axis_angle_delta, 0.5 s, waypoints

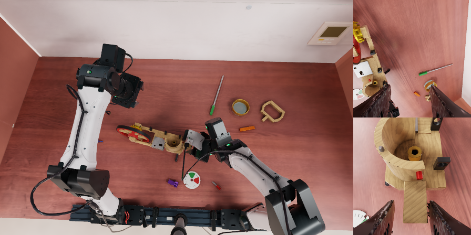R 261 -25 86, 15 62 -77, 96 -27 -3, 38. L 396 170 277, 30 -26 -92, 87 -33 37, 43. Camera 47 17 934, 38 2 -93, 4 -100 -1

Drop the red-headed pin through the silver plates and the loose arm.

right position: -2.1 -3.4 4.0; rotation: -0.53 0.62 -0.58 3.6; gripper: 4.0
left position: 0.0 0.0 0.0; rotation: 0.36 -0.07 -0.93 0.1; gripper: 4.3
